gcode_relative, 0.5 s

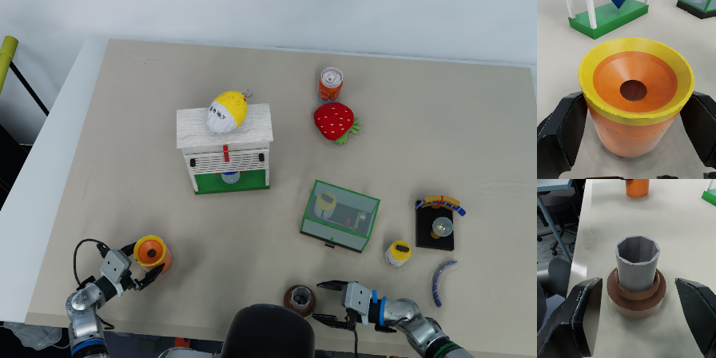R 170 -86 73, 15 93 -34, 99 -16 0, 62. L 245 287 55, 73 -59 -33, -63 -78 1, 68. Camera -34 12 1058, 44 3 -90, 7 -100 1

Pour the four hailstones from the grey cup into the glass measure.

T1 G91 G1 X0.0 Y0.0 Z0.0 A0.0 B0.0 C0.0 S61.5
T2 G91 G1 X0.6 Y-0.4 Z0.6 A0.0 B-0.3 C-0.4 S81.7
